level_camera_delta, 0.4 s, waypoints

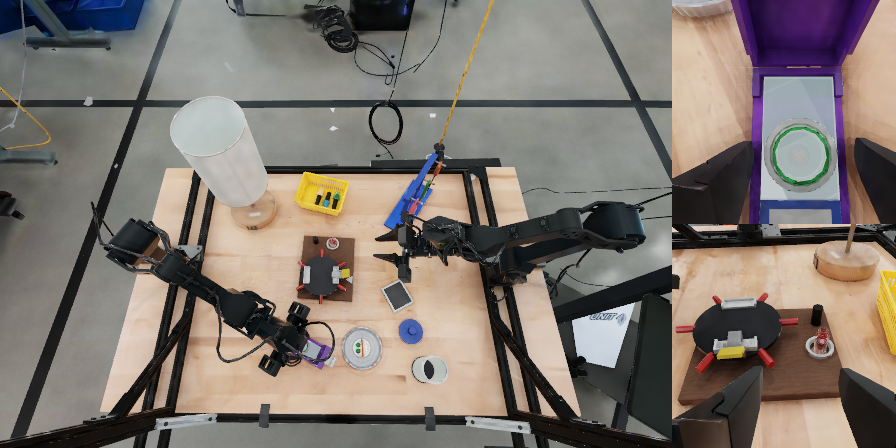R 108 801 295, -89 43 12, 13 -1 99, 39. L -100 911 56, 48 84 -25, -45 -1 -89, 52. Camera 932, -1 91 41, 100 1 0

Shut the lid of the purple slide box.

R499498500500500500501 L498484502501500500501
